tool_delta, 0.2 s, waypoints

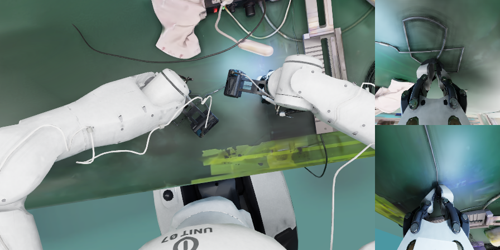R 136 847 58, -14 99 3, 20 0 98, 2. L -103 844 19, 4 100 -3, -71 0 -70, 2. Camera 857, -9 99 -6, 100 9 0

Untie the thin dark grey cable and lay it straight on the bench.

R498499500500500500498 L500501486502522495498
